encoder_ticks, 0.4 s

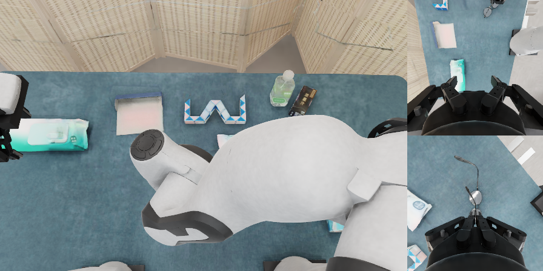R joints 6 6 45 -151 -7 144 147, 228 49 75, -12 -15 -98, -72 69 -2, 2. L joints 7 -38 13 -149 9 112 59, 324 382 323, 1 0 -100, -100 0 -1, 85. Camera 67 0 903, 39 -1 -92, -3 -100 0
2118,2118,2562,326,1965,3689,3717,2,2132,1611,2194,347,2147,3323,2723,85

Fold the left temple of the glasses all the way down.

2128,2157,2540,300,1919,3755,3755,0,2132,1611,2194,347,2147,3323,2723,85
